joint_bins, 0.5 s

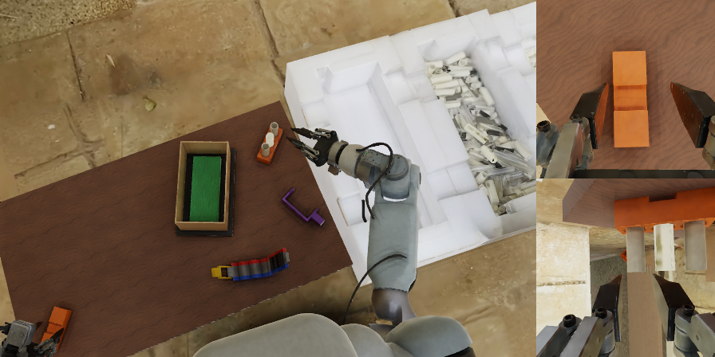R joints -59 88 55 85 161 8 65, 555 -206 253, 71 59 -38, -64 77 -1, 25. L joints 138 -28 -72 -106 -39 18 32, 270 456 236, 43 -28 -86, -53 -85 1, 52. Camera 98 -5 1447, 29 -9 -95, -29 -96 0

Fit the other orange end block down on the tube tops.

128 128 128 128 128 128 128 61 133 123 125 131 132 125 131 130
